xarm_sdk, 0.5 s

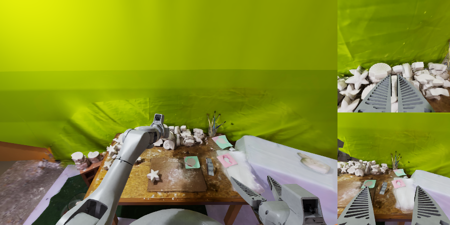R 330 -264 209, 93 0 -38, 1 -100 3, 119. L 738 44 125, 82 -22 -52, -23 -97 4, 14. Base. Camera 34 23 661, 86 0 -50, 0 -100 -1
right.set_servo_cartesian([330.4, -264.5, 209.0, 175.9, -67.8, 4.3])
right.set_gripper_position(844)
left.set_servo_cartesian([738.2, 44.1, 124.7, 175.7, -58.5, -9.9])
left.set_gripper_position(99)
base.move(0.0, 0.0, 0.0)

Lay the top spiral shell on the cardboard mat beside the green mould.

right.set_servo_cartesian([330.4, -264.5, 209.2, 175.9, -67.8, 4.3])
left.set_servo_cartesian([719.6, 49.3, 108.1, 177.2, -58.6, -12.0])
left.set_gripper_position(665)
